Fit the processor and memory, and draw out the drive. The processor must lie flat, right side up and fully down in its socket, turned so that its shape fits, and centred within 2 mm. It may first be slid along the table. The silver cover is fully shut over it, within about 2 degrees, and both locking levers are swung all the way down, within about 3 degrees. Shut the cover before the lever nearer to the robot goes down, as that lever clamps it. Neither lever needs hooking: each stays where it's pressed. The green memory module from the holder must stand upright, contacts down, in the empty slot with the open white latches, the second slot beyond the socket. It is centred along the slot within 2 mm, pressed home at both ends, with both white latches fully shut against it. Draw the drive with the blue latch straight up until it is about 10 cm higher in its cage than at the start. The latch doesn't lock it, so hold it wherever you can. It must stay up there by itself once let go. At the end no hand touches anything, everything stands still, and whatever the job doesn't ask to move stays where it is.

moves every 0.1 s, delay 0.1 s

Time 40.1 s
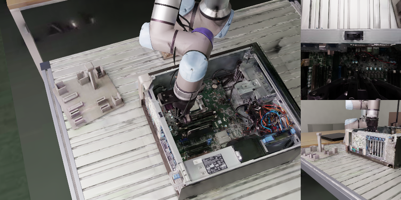C560 R524775392492600498467500594001

R484530494
R493532498
R500524501
R505516502
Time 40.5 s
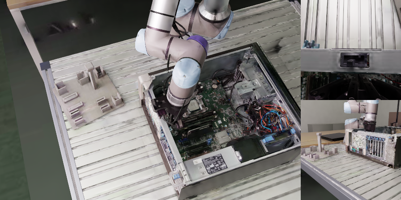C560 R519781390490599497467500594000

R508508503
R510502503
R508500503
R505499502
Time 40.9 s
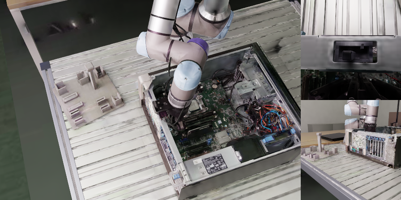C560 R521784391490599497467499594000

R503499501
R502499501
R502499501
R502500501
R502500501
R502500501
R500494500
R498489499
R498478499
